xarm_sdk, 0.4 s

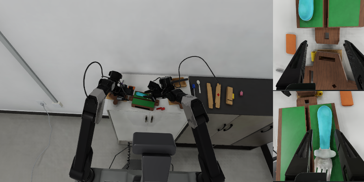R 477 8 63, 24 82 -52, 95 -30 -3, 36. L 465 119 59, 22 -55 -81, -91 17 -37, 56. Camera -84 50 927, 56 2 -83, 3 -100 0
right.set_servo_cartesian([476.8, 7.6, 63.3, -177.2, -58.8, 70.4])
right.set_gripper_position(286)
left.set_servo_cartesian([465.5, 118.9, 59.2, -155.5, -27.5, -112.6])
left.set_gripper_position(449)

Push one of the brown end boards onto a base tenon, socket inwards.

right.set_servo_cartesian([461.4, -47.9, 71.0, -173.9, -53.1, 54.3])
right.set_gripper_position(400)
left.set_gripper_position(452)
